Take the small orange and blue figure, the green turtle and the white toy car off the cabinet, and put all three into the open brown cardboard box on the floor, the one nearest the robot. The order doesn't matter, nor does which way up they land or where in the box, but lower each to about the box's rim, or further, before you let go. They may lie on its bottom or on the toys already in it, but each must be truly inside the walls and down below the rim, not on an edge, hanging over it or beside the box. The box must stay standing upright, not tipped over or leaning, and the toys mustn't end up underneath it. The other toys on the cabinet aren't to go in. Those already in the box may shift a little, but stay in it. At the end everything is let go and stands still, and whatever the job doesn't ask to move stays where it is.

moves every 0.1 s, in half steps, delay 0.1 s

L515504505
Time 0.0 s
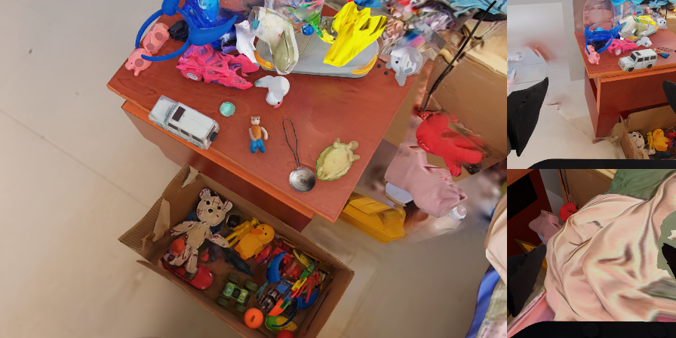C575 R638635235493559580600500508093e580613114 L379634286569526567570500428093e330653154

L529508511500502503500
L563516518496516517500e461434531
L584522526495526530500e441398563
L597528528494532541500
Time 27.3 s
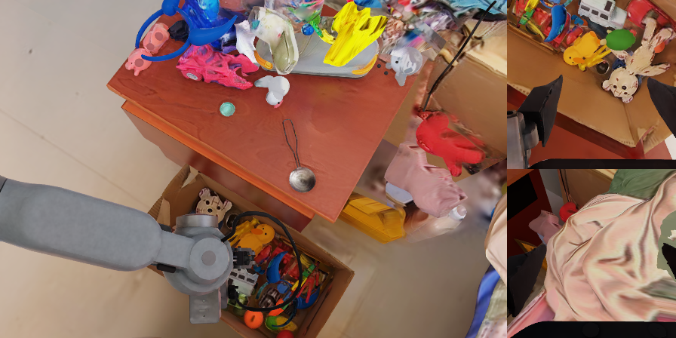C575 R638635235493559580600500508093e580613114 L486726264507599508400507501071e403610278

hold
hold
hold
hold
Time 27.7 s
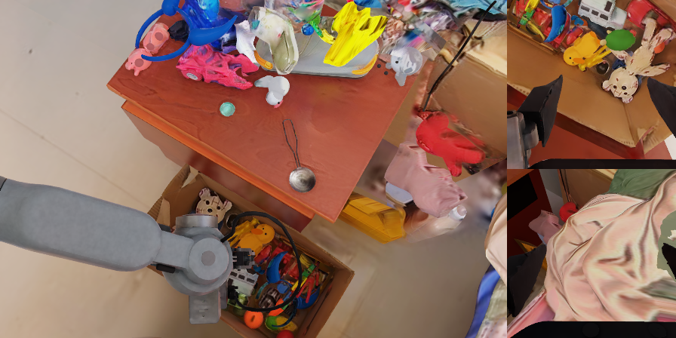C575 R638635235493559580600500508093e580613114 L486725264507599508400507501071e403610278

hold
hold
hold
hold
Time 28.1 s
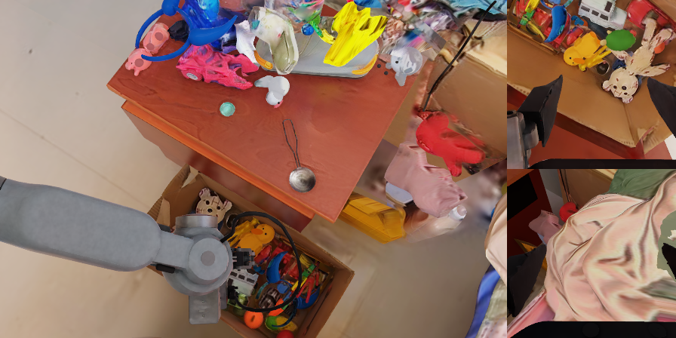C575 R638635235493559580600500508093e580613114 L486725264507599508400507501071e403610278

hold
hold
hold
hold
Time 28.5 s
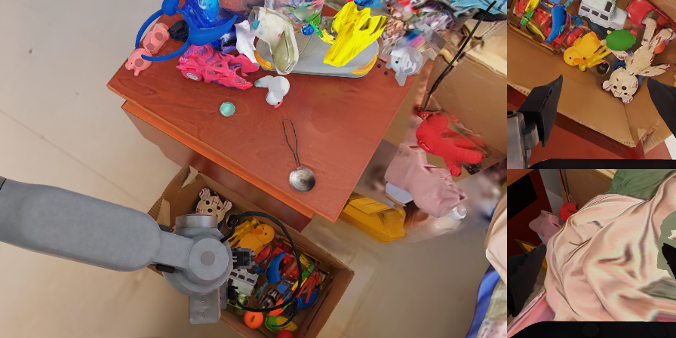C575 R638635235493559580600500508093e580613114 L486725264507599508400507501071e403610278

done
